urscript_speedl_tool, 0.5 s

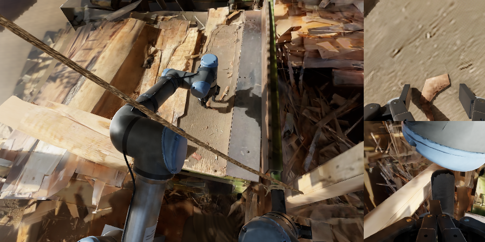R 217 615 14, 44 89 11, -89 41 20, 0. L 56 850 628, 0 100 0, 80 0 61, 62. Camera 861, -10 85 52, 99 12 0

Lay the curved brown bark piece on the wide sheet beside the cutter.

speedl(in_tool([0.000, 0.000, 0.000, 0.00, 0.00, 0.00]), a=5) # right
rq_move(255) # right
speedl(in_tool([0.000, 0.000, 0.000, 0.00, 0.00, 0.00]), a=5) # left
rq_move(198) # left
